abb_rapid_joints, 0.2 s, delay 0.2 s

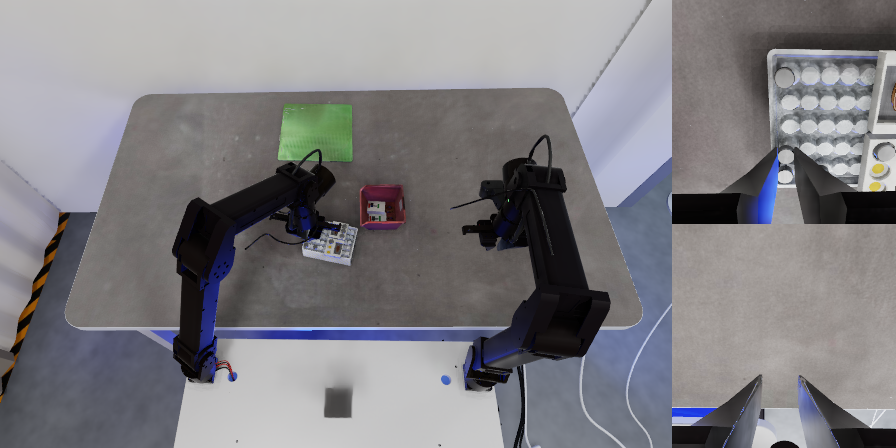R joints -6 85 75 -79 0 -8, 250 -336 149, 0 0 -100, 2 -100 0, 24. L joints -33 117 89 -61 0 -23, 320 88 40, -1 0 -100, -20 -98 0, 11. Camera -158 -19 968, 49 3 -87, 3 -100 -2
T_ROB_R: MoveAbsJ [-6.4,84.8,75.2,-79.3,0.2,-8.0], vmax, fine, tool0;
T_ROB_R: g_MoveTo 23.6;
T_ROB_L: MoveAbsJ [-32.9,116.6,89.2,-61.4,-0.3,-22.5], vmax, fine, tool0;
T_ROB_L: g_MoveTo 10.8;

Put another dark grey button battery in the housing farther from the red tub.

T_ROB_R: g_MoveTo 22.6;
T_ROB_L: MoveAbsJ [-37.5,117.4,95.3,-66.6,-0.7,-27.5], vmax, fine, tool0;
T_ROB_L: g_MoveTo 4.8;
